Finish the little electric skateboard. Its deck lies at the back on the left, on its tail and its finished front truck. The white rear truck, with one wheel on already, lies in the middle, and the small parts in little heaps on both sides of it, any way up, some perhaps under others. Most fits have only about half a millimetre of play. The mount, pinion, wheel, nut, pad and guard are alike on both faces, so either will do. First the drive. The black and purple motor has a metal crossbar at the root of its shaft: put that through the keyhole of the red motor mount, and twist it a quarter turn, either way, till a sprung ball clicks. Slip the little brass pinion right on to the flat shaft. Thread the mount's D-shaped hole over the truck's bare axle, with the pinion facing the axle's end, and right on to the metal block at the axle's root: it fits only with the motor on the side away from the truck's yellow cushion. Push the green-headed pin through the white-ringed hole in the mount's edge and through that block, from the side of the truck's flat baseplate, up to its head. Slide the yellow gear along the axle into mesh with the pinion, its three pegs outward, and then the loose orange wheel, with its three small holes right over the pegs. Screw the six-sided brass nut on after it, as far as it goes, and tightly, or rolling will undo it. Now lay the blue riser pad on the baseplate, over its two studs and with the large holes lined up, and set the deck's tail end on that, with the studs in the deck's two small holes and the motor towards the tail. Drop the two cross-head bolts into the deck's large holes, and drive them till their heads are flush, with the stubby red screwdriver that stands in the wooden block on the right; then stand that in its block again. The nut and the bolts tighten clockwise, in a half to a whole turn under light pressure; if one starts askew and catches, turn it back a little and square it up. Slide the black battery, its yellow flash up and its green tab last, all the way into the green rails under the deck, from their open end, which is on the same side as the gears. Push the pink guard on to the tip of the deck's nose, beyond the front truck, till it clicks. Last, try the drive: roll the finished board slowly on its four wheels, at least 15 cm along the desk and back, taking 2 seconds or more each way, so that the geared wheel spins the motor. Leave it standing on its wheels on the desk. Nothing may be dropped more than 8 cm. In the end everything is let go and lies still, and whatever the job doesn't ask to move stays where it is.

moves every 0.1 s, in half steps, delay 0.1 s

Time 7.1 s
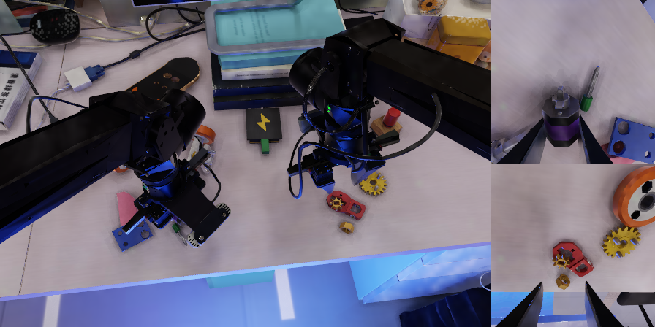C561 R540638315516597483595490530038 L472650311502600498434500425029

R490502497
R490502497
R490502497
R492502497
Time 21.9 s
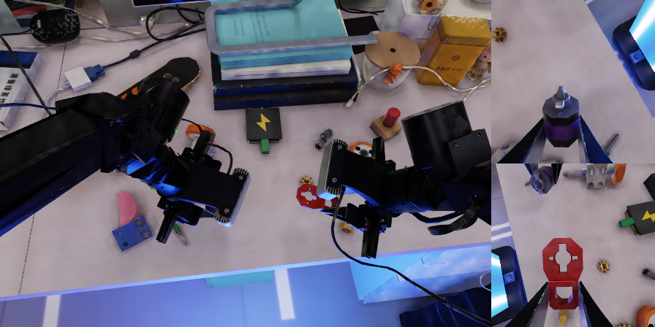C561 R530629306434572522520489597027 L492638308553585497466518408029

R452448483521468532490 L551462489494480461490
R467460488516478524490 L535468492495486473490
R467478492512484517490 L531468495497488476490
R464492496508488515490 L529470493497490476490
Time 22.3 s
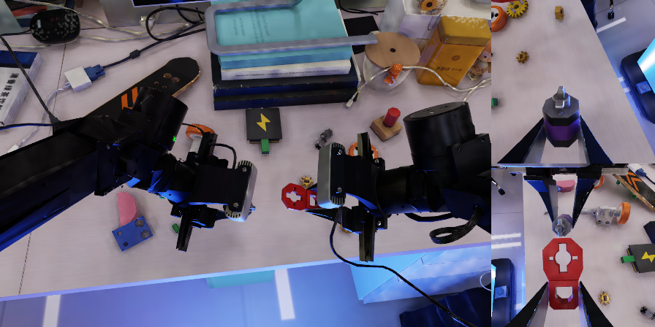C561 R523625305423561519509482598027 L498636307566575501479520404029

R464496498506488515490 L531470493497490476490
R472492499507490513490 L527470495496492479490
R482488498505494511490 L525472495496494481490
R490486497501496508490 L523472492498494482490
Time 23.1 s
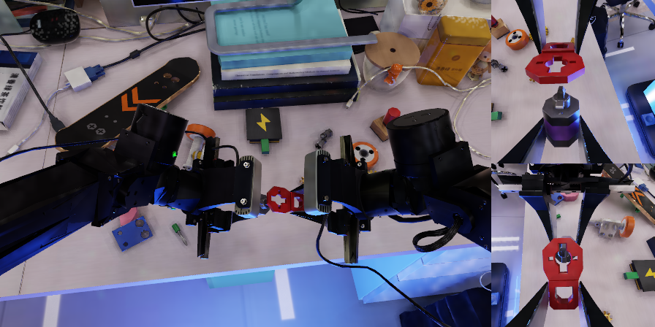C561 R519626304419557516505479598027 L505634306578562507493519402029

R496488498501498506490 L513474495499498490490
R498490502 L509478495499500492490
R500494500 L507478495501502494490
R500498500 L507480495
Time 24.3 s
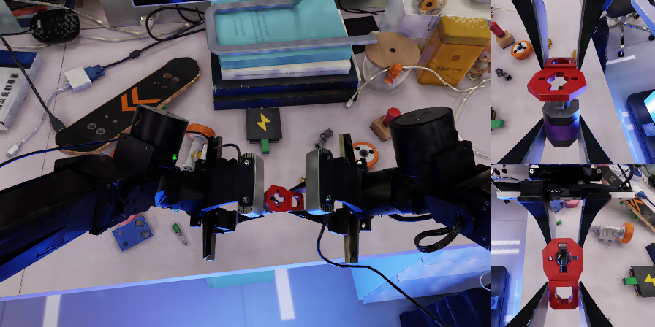C561 R518624304418554516505479598027 L507631305581558507495519402029

R500508500
R500514500500502502490
R500516502500504504490
R498514504499506506490
R498506504
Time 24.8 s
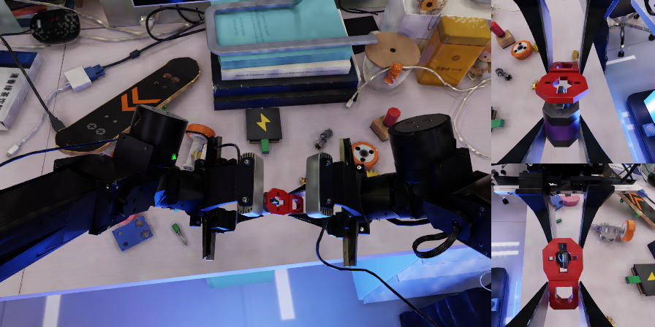C561 R518627304417553517507479598027 L507631305581558507495519402029

R498502504
hold
hold
hold
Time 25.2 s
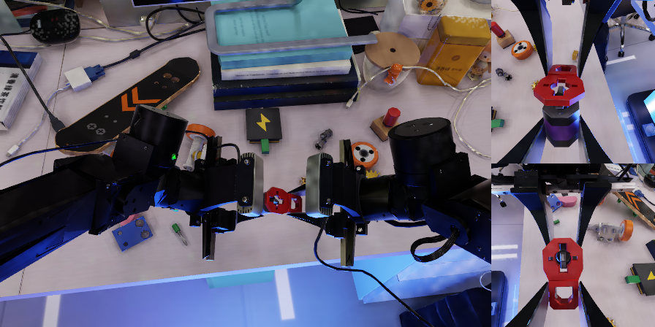C561 R518627305416552518508479597027 L507631305581558507495519402029

hold
R498504502496500498490
R494506501494502495490
R496506502494502497490
R500506502
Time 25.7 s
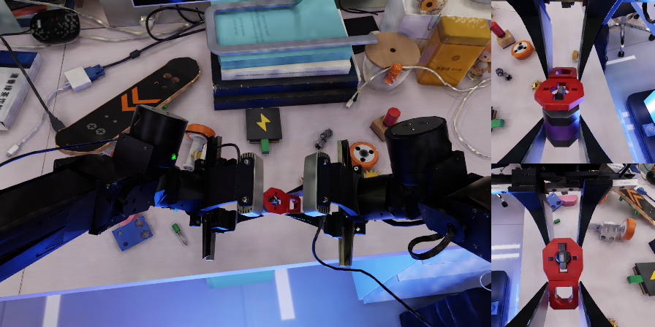C561 R517628304417553517508482598027 L507631305581558507495519402029

R500504502
R498502502
R498502504
R497502506
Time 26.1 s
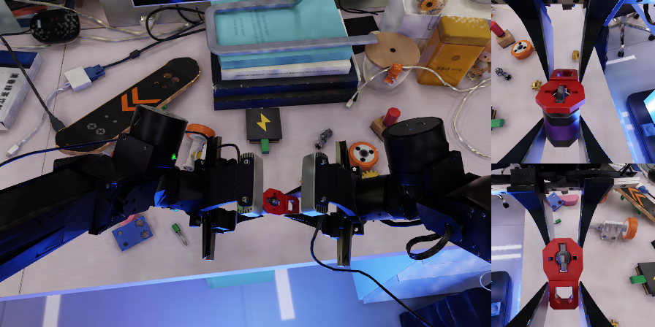C561 R517628304417553517508483598027 L507631305581558507495519402029

R499504506
R499504506
R497506506
R495508506
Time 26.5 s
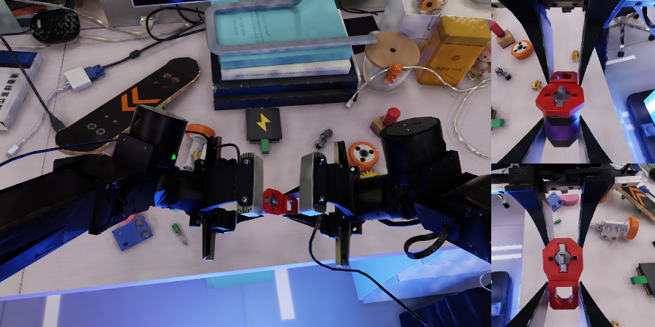C561 R516629305417553516508483598027 L507631305581558507495519402029

R495506506
R500504504
R500504502
R500504502
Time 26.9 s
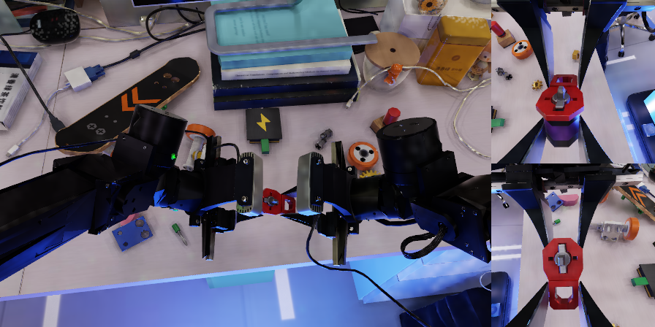C561 R516629305417553516508483598027 L507631305581558507495519402029

R502504502
R502504502
R502504502
hold
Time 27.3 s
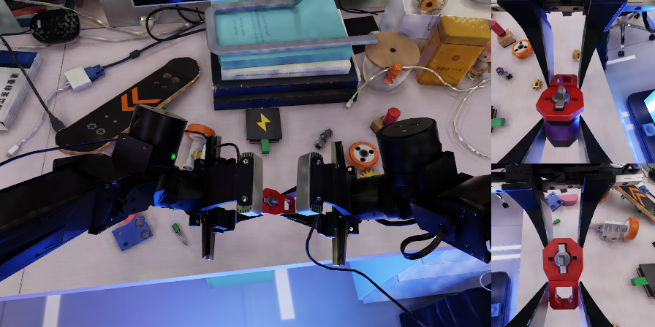C561 R516629305417553517509482598027 L507631305581558508495519402029

hold
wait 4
R500500504511488495490
R499498508519476492490
R501498508525466491490 L504498496
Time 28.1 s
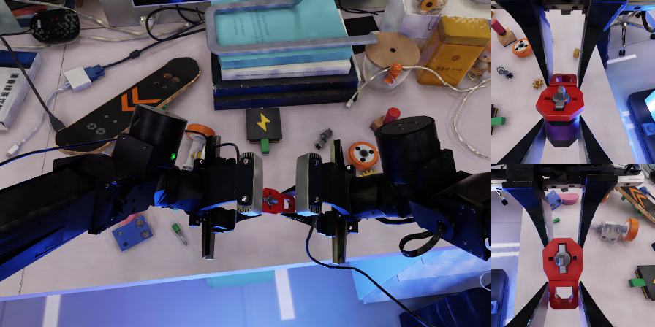C561 R515630306417554515502477597027 L506631306580559508496520402029

R501498508527464491490 L504496496
R501496508529464491490 L504496496
R499496508531462491490 L503498494
R499496506529462491490 L502498496
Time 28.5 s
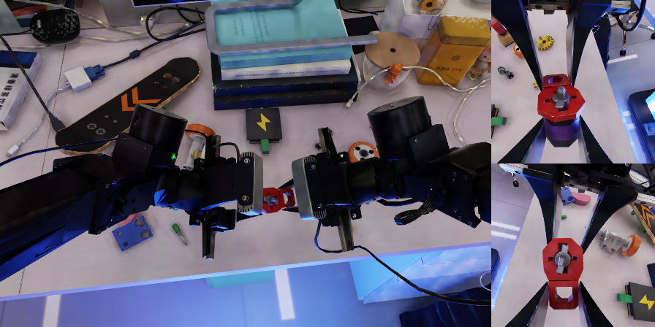C561 R515629308418557505479462590027 L507631306581559508496520402029

R497496506529464491490 L502498496
R497494506529464491490 L502498496
R497496508527464491490
R497496508527464491490
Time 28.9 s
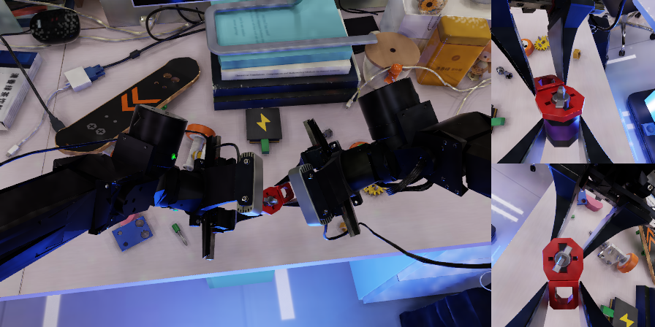C561 R514628310421561497458449575027 L507631306581559508495520402029

R497494506529464491490
R495494506531464491490
R495496506529464489490
R495496508529464489490
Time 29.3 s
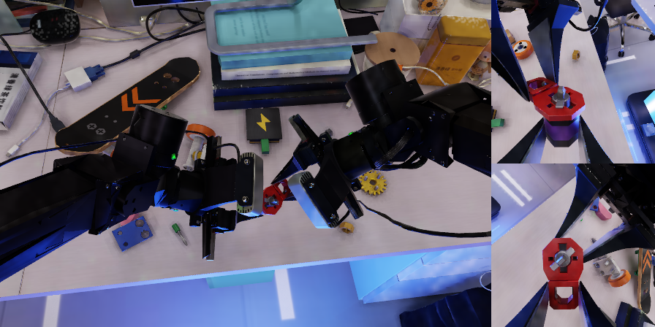C561 R513626311426566491440441555027 L507631305581558507495519402029

R495496506529464491490
R493496505529464491490
R494496503529464489490
R494494503531464489490
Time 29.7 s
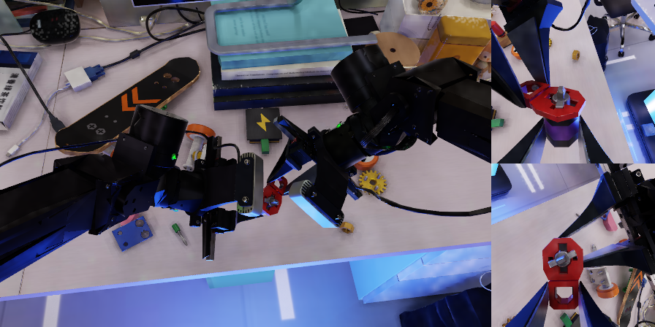C561 R512625312433573487427438529027 L507631305581558507495519402029

R494494503529462491490
R494496503529462491490
R494496503529464491490
R496498504519478494490
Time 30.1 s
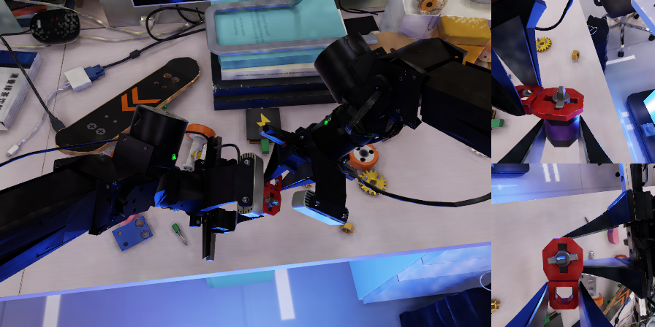C561 R510624312440579485421439500027 L507631305581558507495519402029

R500500502508490497490
hold
hold
hold
